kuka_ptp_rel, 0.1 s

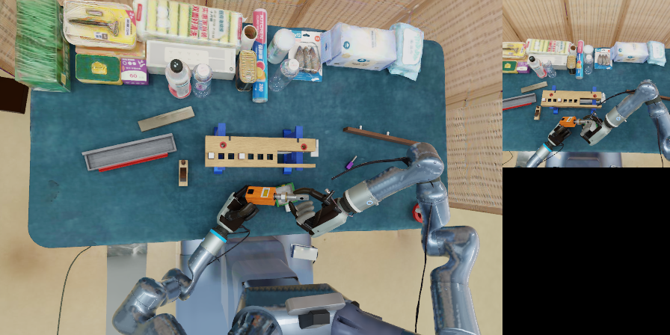R joints 58 -105 99 -68 99 111 5, 301 -11 215, 55 55 -63, -81 14 -57, 29, tips -18 96 116, -36 120 140, -40 78 98, -55 78 85, -68 79 71. L joints -27 -116 19 -60 89 82 -136, 297 83 147, 41 -41 81, 76 -35 -56, 35, tips -6 96 119, 12 124 148, 17 79 86, 33 80 75, 51 81 70. Camera 352 246 948, 4 -20 -98, -1 -98 20

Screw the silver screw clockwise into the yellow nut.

R: PTP_REL {A1 0.00, A2 -0.07, A3 0.26, A4 -0.05, A5 -0.15, A6 0.11, A7 0.04}
R: GRIP(35.9)
L: GRIP(0.0)
